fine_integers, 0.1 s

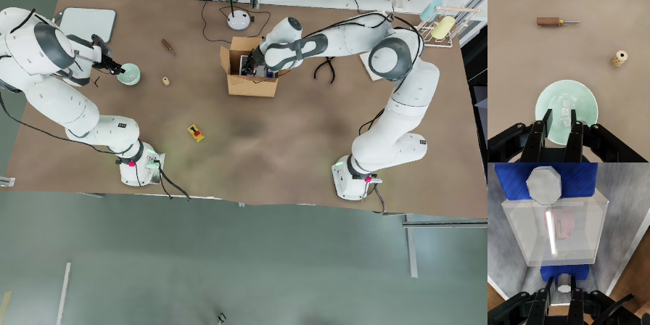R 444 27 130, -4 54 -84, -100 -2 3, 27. L 428 660 105, 31 -35 -88, -73 -68 1, 31. Camera -317 -10 1201, 26 1 -97, 6 -100 1
44428,2680,12965,-19145,19006,5985,2749,42806,66035,10461,26321,-11409,6477,3094

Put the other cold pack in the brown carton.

44855,2197,12685,-19165,18963,5733,3617,43504,64560,6448,26776,-10955,6482,3081
